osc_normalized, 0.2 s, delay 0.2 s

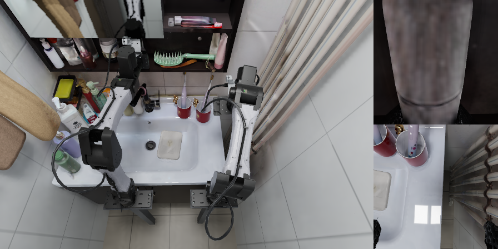R 275 -235 309, 49 -1 -87, 1 -100 2, 94. L 536 132 381, 99 -4 -12, -4 -100 0, 38. Camera -191 -49 917, 54 -3 -84, -2 -100 2

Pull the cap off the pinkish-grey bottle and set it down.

[0.000, 0.000, 0.000, 0.000, 0.000, 0.000, -1.00, -0.052, 0.004, 0.007, 0.000, 0.000, 0.000, 1.00]
